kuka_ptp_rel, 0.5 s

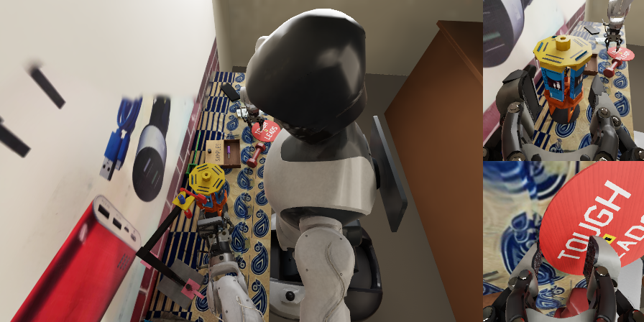R joints 46 -32 -117 -88 115 22 15, 167 -581 18, -16 0 -99, -99 1 16, 52. L joints 7 -6 23 -133 37 -14 26, 284 76 326, 31 -95 -5, -95 -31 0, 57. Camera 168 380 1055, 5 -57 -82, -100 -9 0

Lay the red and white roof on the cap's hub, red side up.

R: PTP_REL {A1 6.19, A2 -3.84, A3 -5.40, A4 -3.19, A5 0.81, A6 0.53, A7 1.83}
R: GRIP(51.7)
L: GRIP(58.0)
